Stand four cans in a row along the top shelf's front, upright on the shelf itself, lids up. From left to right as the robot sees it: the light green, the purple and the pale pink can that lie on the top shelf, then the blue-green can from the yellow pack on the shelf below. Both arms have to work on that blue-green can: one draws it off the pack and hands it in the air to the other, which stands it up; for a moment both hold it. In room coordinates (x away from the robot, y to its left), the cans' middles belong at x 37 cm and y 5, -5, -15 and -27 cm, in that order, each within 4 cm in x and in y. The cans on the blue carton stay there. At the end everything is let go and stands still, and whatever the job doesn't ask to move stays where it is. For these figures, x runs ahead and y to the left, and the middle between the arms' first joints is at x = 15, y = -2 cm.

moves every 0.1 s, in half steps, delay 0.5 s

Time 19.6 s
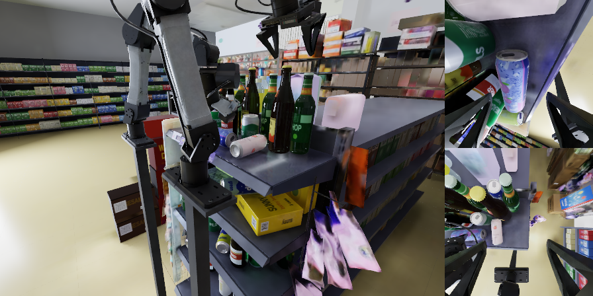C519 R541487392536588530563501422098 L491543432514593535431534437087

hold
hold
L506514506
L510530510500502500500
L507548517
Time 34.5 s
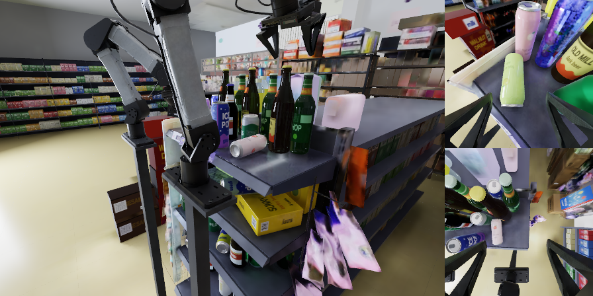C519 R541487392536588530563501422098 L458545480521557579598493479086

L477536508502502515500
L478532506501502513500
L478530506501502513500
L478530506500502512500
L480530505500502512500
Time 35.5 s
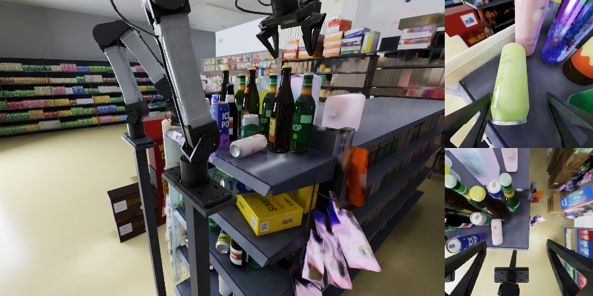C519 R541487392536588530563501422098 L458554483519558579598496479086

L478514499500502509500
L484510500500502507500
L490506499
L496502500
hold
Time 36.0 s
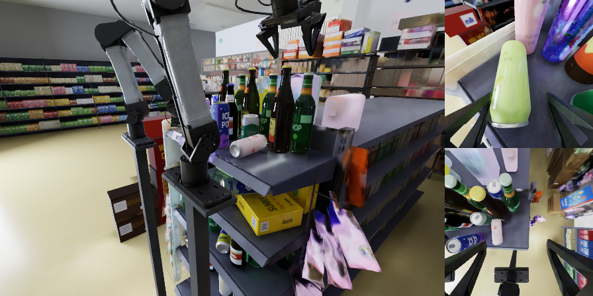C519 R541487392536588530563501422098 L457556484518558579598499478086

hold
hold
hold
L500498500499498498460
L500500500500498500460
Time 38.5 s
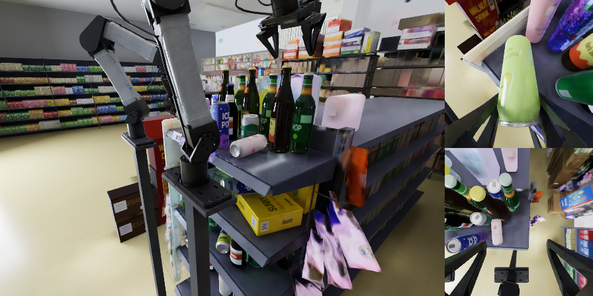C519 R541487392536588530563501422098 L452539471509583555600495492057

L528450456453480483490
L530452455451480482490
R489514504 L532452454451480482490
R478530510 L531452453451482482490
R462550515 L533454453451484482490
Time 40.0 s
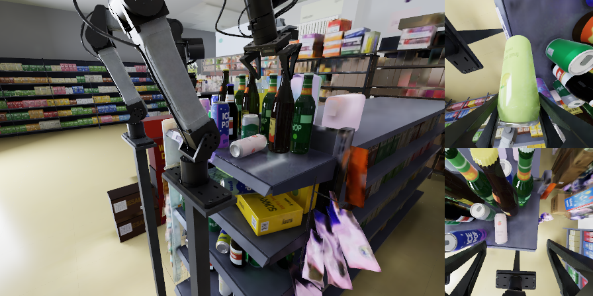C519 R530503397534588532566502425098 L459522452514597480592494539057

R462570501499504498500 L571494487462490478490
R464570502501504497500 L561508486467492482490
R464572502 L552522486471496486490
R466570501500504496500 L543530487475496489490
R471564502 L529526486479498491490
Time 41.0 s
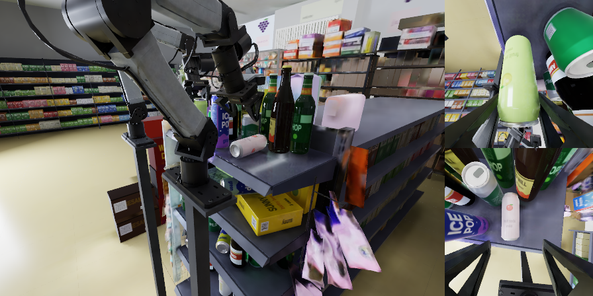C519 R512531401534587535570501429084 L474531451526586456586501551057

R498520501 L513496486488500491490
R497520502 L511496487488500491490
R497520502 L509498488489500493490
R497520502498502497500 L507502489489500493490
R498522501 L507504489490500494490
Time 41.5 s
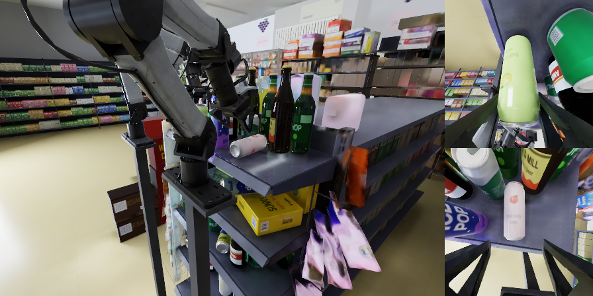C519 R509538403534587535570502428084 L474534450526585455586501552057

R499520498 L505504488491500496490
R501514497 L503504489494500497490
R502510496 L501504490494502497490
R502508496 L501502490494502497490
R502508496 L502502492494502497490
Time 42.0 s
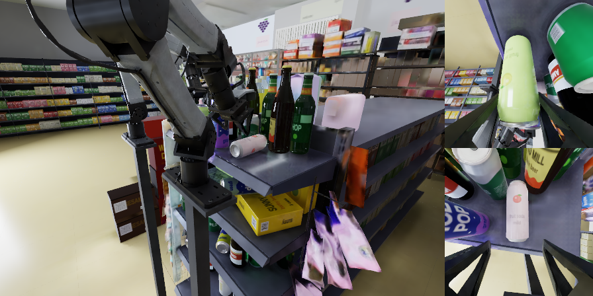C519 R508541404534587536570502428084 L475535450528584453585500552057

R502508496 L501502490494502497490
R502506496 L500502493
R502504499 L499502494
L498502497
hold
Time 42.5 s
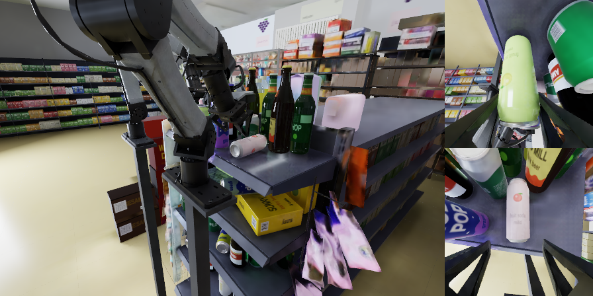C519 R508542404535587535569502428084 L475535449529583452585500552057

hold
hold
L497502499501500502527
L498502501501500502527
L500500500501500502522
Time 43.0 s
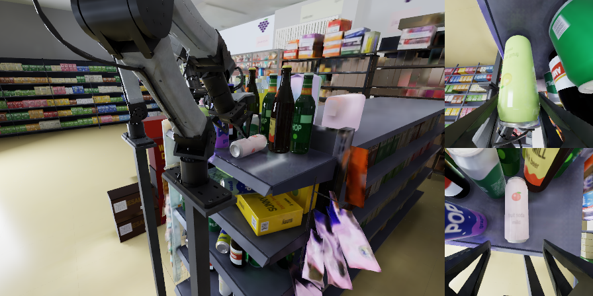C519 R508542404536587534569500428084 L476535449530582451585500552057

L504496502
L504496502
L505496504
R504516507502500503500 L502486508
R509532516506500506500 L500478512
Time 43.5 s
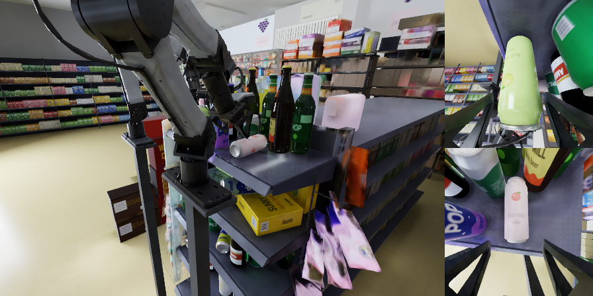C519 R508542404536587534569500427084 L475536448529582450586501552082

R513552518504500507500 L501468518
R515562519500498509500 L501464522503500494500
R514562517498496508500 L502464524503500494500
R512556514498496508500 L501464522503500494500
R508542509499496505500 L501460522505502493500
R505532509499496505500 L500456523505502493500
R502520503498496504500 L496446530504502491500
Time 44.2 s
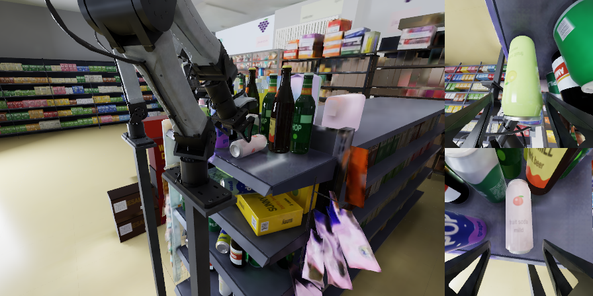C519 R511549409536585538568504426084 L474533449527582449585504552082

R500510500 L495438535506502490500
L493428543511504487500
L493424548516506484500
L490426552521508484500
L492430558531512482500
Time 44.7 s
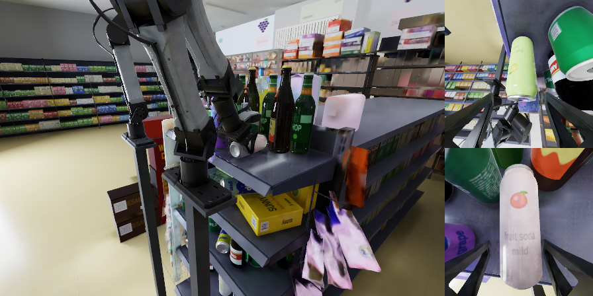C519 R513558411534587536568504427084 L471525453527582449585505553082

L492434562544514480500
L494444561551516480500
L491450556554516481500
L489450550555518483500
L488448548557516483500
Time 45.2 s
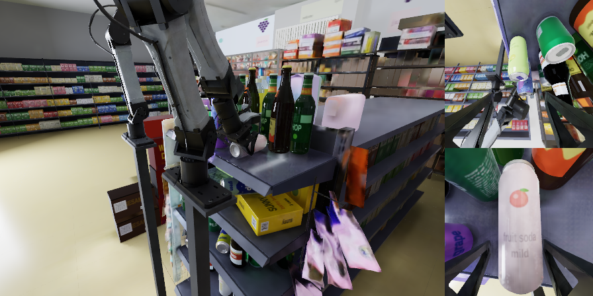C519 R513559411533587536568504427084 L469510462533584456585493551082

L491450549559516482500
L494450550559516482500
L495446547560516484500
L494444545560516484500
L494442545561516486500
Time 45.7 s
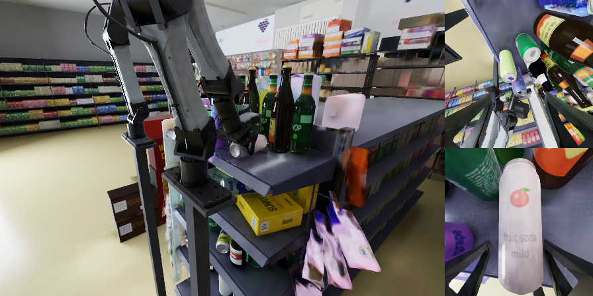C519 R513559411532587537569505428084 L469502470538589475588474539082

L495438540561518486500
L497434539561518486500
L497432539560518489500
L496430537560516489500
L497430534559516490500
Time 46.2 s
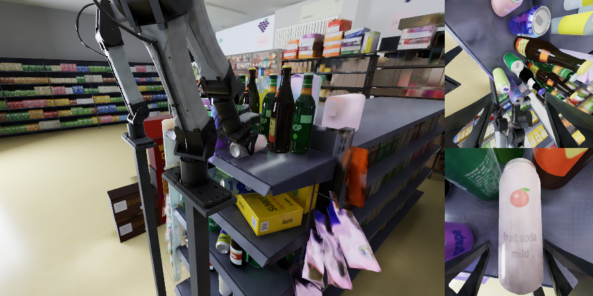C519 R513559411532587537569505428084 L469494479548588502586453518082

L493444525546512492500
L493448520541510495500
L497450518538508494500
L497450518535508494500
L495452515533506493500
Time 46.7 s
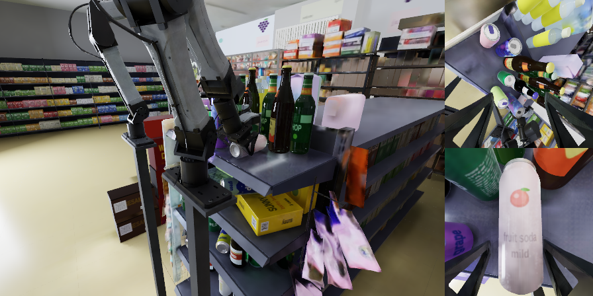C519 R513559411532587537569505428084 L470485485555580522583444495082

L493460508527504494500
L493462508525504495500
L493462508525504495500
L496462509525504495500
L495460507525504495500
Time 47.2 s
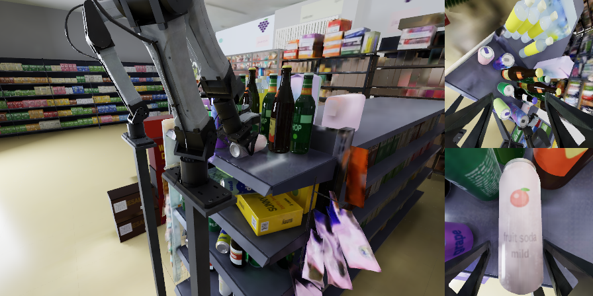C519 R513559411532587537569505428084 L470480489559574533581445480082

L494466506520502495500
L493470504516502496500
L492472502514500497500
L494474501513500495500
L494474501513500495500
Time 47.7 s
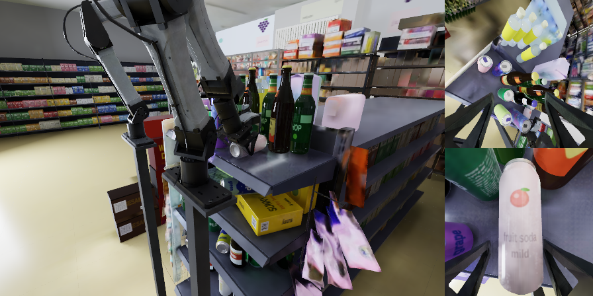C519 R513559411532587537569505428084 L471477490561570538579446473082

L493474500511500496500
L493482500508500498500
L497486502505500497500
L498492501
L500494500
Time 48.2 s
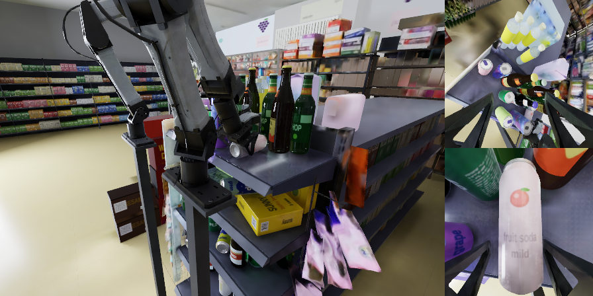C519 R513559411532587537569505428084 L471476491561568540579446471082

L500496500
hold
hold
hold
hold
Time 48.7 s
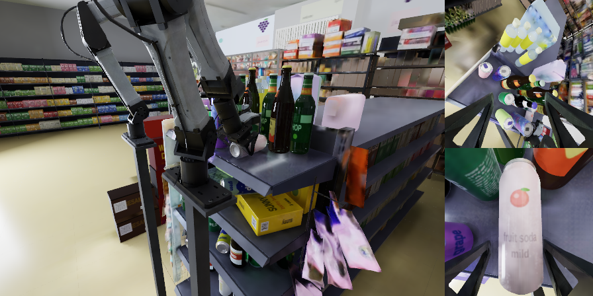C519 R513559411532587537569505428084 L470474490562566542578446469082

hold
R503500498
R506500494
R504500495500500500460
R501500497500498500460
R497500499501496502460
R496500500501496502460
R496500500503496501460
R496500500503496501460
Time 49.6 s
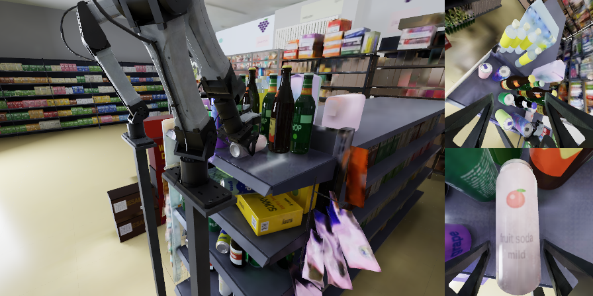C519 R514559410533587536568505427062 L470473491562566542578446469082

R486494492
R476488482
R473480476
R474472478502500499490
R474460478503504498490
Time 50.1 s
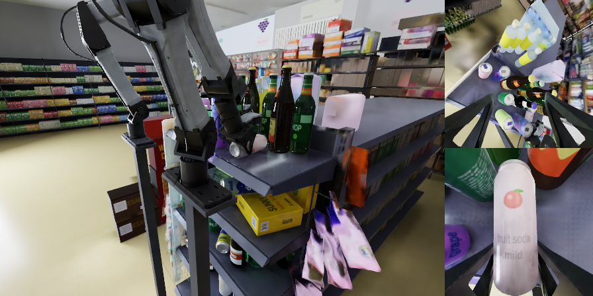C519 R514559410533587536568505427057 L470473491562566542578446469082

R474450475505506497490
R480438472504514495490
R483428470504522495490
R502422476504536495490
R521420481506548494490
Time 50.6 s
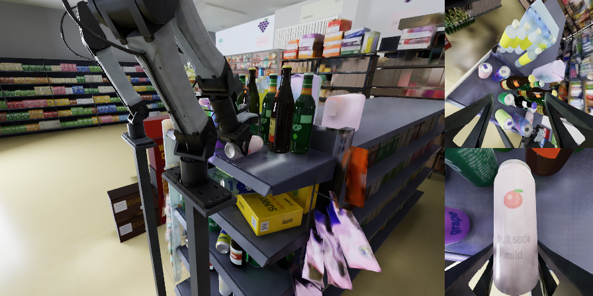C519 R507557401528590533570504428057 L470473491562566542578446469082

R538432485504556491490
R545444486504558491490
R553462488506558487490
R560476489507560484490
R565488497508558482490
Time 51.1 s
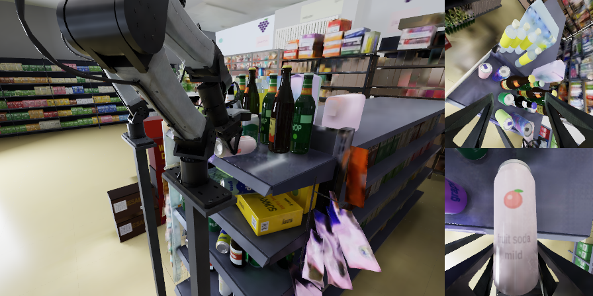C519 R501550391527594522561501421057 L470473491562566542578446469082

R572498505510558478490
R576508507512556477490
R572518500510554478490
R552516491503540485490
R542516490501534486490
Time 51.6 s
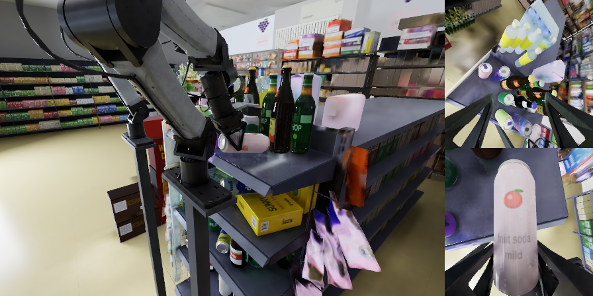C519 R509547388535593512528502404057 L470473491562566542578446469082

R542516492502530483490
R540518493502528483490
R530508488499522487490
R524506489498516488490
R523506492498512488490
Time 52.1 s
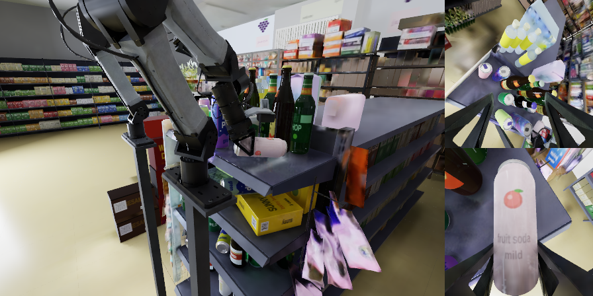C519 R518552390542590508503507400057 L470473491562566542578446469082

R520510491498510488490
R518510487496510489490
R517502490496508489490
R515504489496508489490
R512510489495506491490
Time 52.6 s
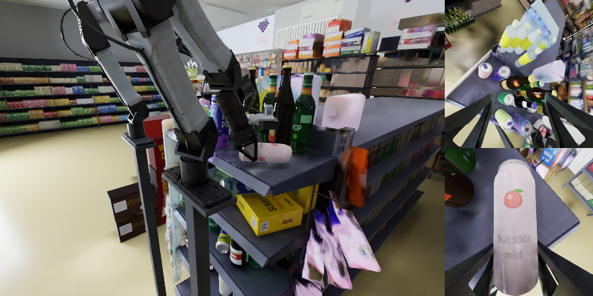C519 R520556391544589506496509401057 L470473491562566542578446469082

R512510489495506491490
R507508489494506494490
R504506486494506497490
R502506487494504497490
R502506487496504498490
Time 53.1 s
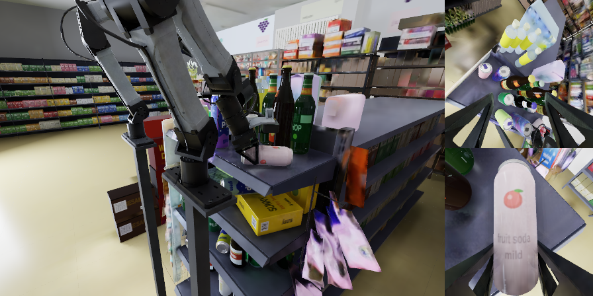C519 R522558391547588506494510401057 L470473491562566542578446469082

R502506487496504498490
R501504490496504498490
R501504490
R500504493
R500504493
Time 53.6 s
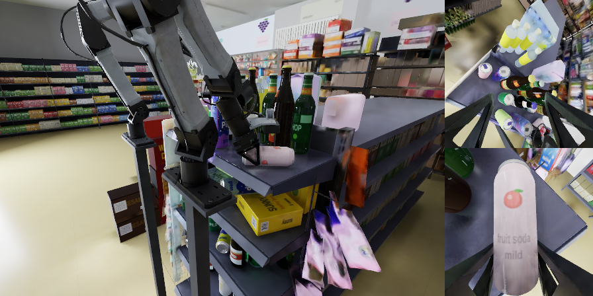C519 R523559391549587506494510401057 L470473491562566542578446469082

R500504493
R499504494
R499504494
R499502494496500500533
R499502494496500500533
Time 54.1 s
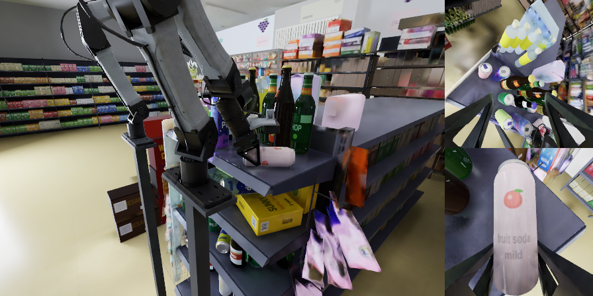C519 R523559390549587505492510401057 L470473491562566542578446469082

R499502498497500499526
R501494506
R500494509
R500494509
R500496509
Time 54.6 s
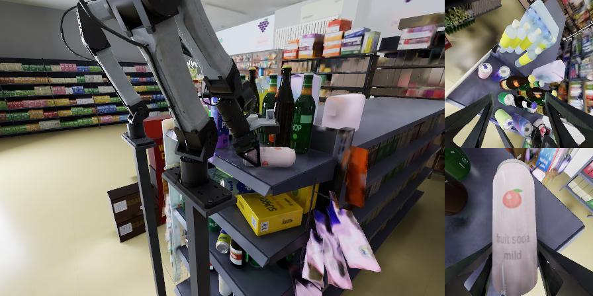C519 R523560388550587502491507401089 L470473491562566542578446469082

R507494508505498513500
R511492507507498524500
R517490513508494534500
R518490524510488542500
R518494527513484548500
R517494530516482548500
R518494531518482547500
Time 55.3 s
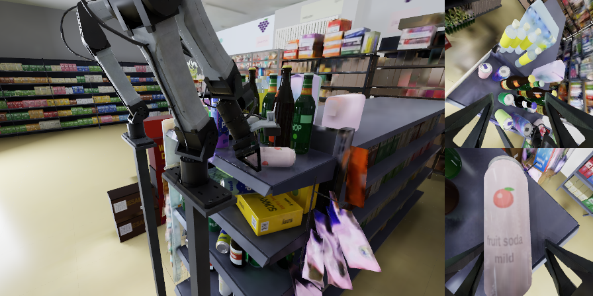C519 R524560386544590499487505401090 L470473491562566542578446469082

R520492530518482547500
R521492529520482546500
R524492530521484545500
R526492529520486544500
R526492529520488539500
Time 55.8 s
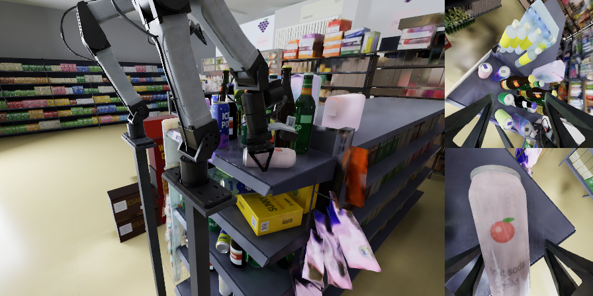C519 R528560386516599500486503401090 L470473491562566542578446469082

R522492527520490528500
R521492525519492526500
R519492521518492527500
R521496520516494523500
R520498519516494521500
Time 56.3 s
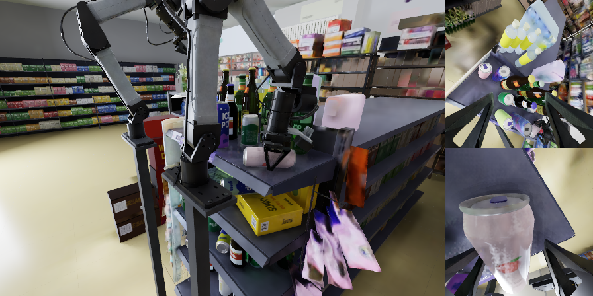C519 R531560386480598503489501401090 L470473491562566542578446469082

R517496518515496519500
R517496518514498513500
R512498516513498506500
R509496516511498503500
R506496515510500501500
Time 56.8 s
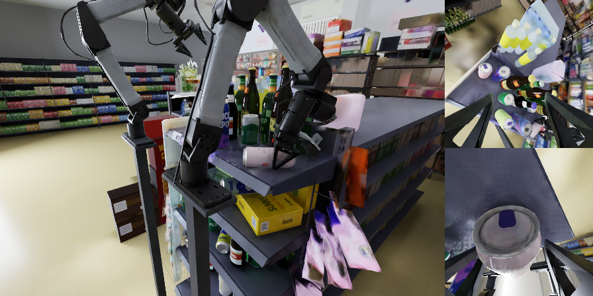C519 R534559387462592506491503400090 L470473491562566542578446469082

R508498514510500501500
R508498514510500501500
R506500510508500502500
R502500508
R500500504
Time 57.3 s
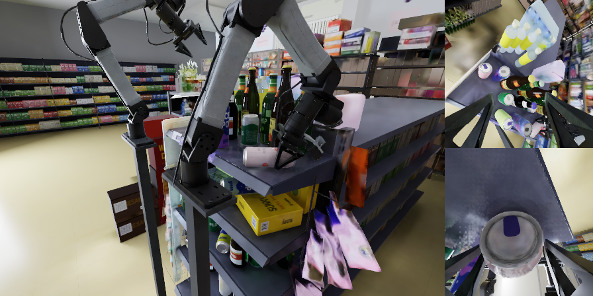C519 R534559387459591507492504400090 L470473491562566542578446469082

hold
hold
hold
hold
R499500498499500498460
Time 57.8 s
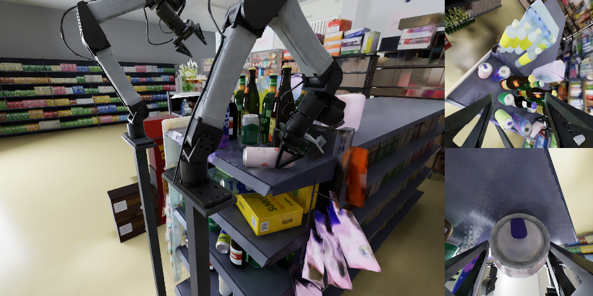C519 R535559389458590511492508401090 L470473491562566542578446469082

R499500498499500498460
R499500498499500498460
R500500500500500500460
R500500500500500500460
R500500500500500500460
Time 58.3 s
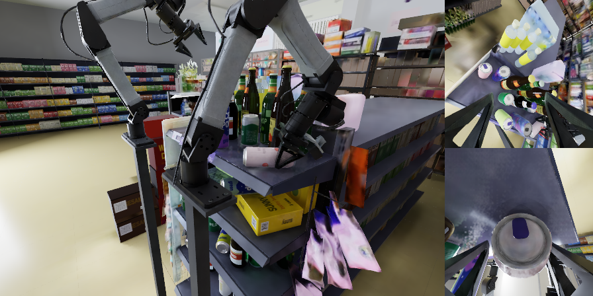C519 R535559389458590511492509401069 L470473491562566542578446469083

R500484500
R500468500
R497452499506494494490
R500442504513490486490
R497434506523480475490
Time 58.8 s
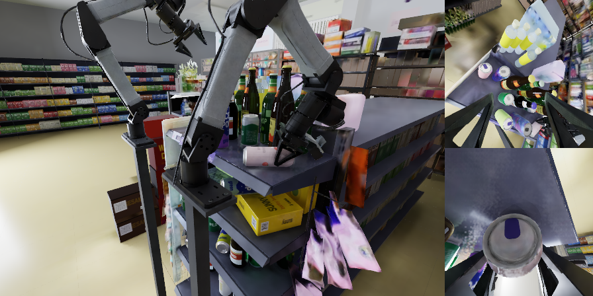C519 R535559389457590511492508401057 L470473491562566542578446469083

R489432504528474472490
R475442505531470473490
R469452506533468474490
R470458508536468475490
R472458511538466474490
R471462514537466472490
